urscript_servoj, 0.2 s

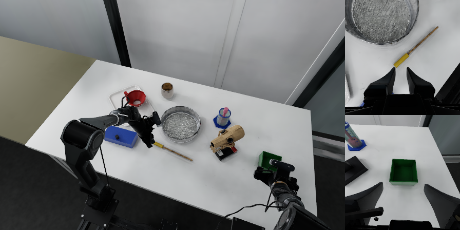R joints -17 87 -20 -38 -20 25, 312 -350 73, 72 -4 -70, -4 -100 2, 100. L joints -4 98 -51 -29 43 66, 300 203 66, 10 -29 -95, -77 -63 11, 27. Camera -109 -50 928, 55 19 -82, 33 -95 -1
servoj([-0.2892, 1.5197, -0.3565, -0.6590, -0.3537, 0.4408]) # right
rq_move(0) # right
servoj([-0.0623, 1.7020, -0.8859, -0.4983, 0.7477, 1.1497]) # left
rq_move(186) # left

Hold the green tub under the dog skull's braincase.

servoj([-0.0237, 1.7472, -0.9497, -0.5342, 0.8287, 1.3996]) # left
rq_move(184) # left
